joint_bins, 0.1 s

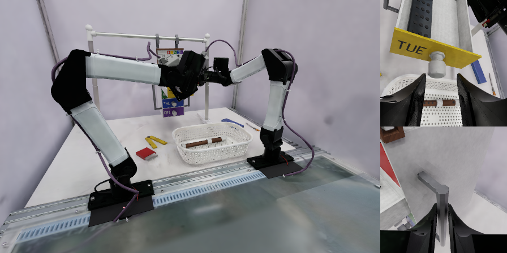R joints 19 91 62 30 -24 -1, 449 -81 288, 73 68 2, 68 -73 3, 12. L joints -78 70 60 -16 -67 -55, 213 22 286, 97 -14 -18, -3 -87 50, 39. Camera -499 243 456, 86 -30 -40, -33 -94 0

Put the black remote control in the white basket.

128 128 128 127 128 128 0 120 130 139 101 123 113 114
